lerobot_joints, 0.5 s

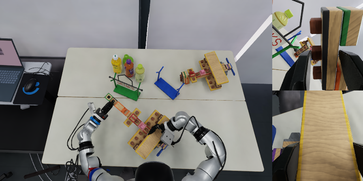R joints -75 -54 64 6 33 -31 76, 220 -24 173, -36 67 -65, 51 73 46, 63. L joints -38 47 2 36 -91 42 -42, 393 192 198, 75 -64 19, -44 -26 86, 32. Camera 41 49 1048, 44 2 -90, 2 -100 -2
{"right_j1.pos": -75.5, "right_j2.pos": -54.0, "right_j3.pos": 63.7, "right_j4.pos": 6.2, "right_j5.pos": 32.9, "right_j6.pos": -31.4, "right_j7.pos": 75.5, "right_grip.pos": 77, "left_j1.pos": -38.2, "left_j2.pos": 47.2, "left_j3.pos": 2.3, "left_j4.pos": 36.3, "left_j5.pos": -90.5, "left_j6.pos": 42.1, "left_j7.pos": -42.2, "left_grip.pos": 39}

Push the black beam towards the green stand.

{"right_j1.pos": -75.6, "right_j2.pos": -54.0, "right_j3.pos": 63.7, "right_j4.pos": 6.1, "right_j5.pos": 32.9, "right_j6.pos": -31.6, "right_j7.pos": 75.3, "right_grip.pos": 59, "left_j1.pos": -31.8, "left_j2.pos": 49.0, "left_j3.pos": 4.0, "left_j4.pos": 21.0, "left_j5.pos": -84.5, "left_j6.pos": 30.8, "left_j7.pos": -39.2, "left_grip.pos": 38}
